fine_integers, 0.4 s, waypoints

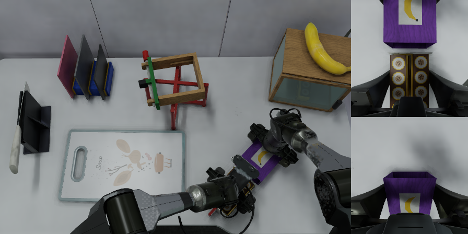R 337 -253 28, 6 -4 -100, -68 -73 -1, 90. L 220 -143 19, 23 -23 -94, -69 -72 0, 83. Camera 5 4 999, 41 2 -91, 2 -100 -2
33651,-25300,2762,29067,-11390,1097,9028,22009,-14315,1869,27644,-11061,4635,8270

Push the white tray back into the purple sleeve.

33452,-25363,5137,29002,-11550,992,8002,21808,-14040,3587,26450,-11715,5962,6958
